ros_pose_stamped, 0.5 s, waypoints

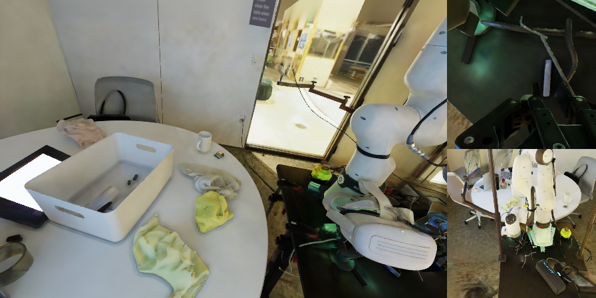R -110 195 112, 33 -9 -94, -74 -65 -20, 25. Camera 454 548 594, 5 -85 -53, -98 -15 14
pose: {position: {x: -0.1100, y: 0.1951, z: 0.1120}, orientation: {x: -0.891, y: 0.419, z: -0.173, w: 0.030}}
gripper: {position: 0.0252}

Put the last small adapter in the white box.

pose: {position: {x: -0.1081, y: 0.1909, z: 0.0734}, orientation: {x: -0.887, y: 0.427, z: -0.176, w: 0.017}}
gripper: {position: 0.0249}
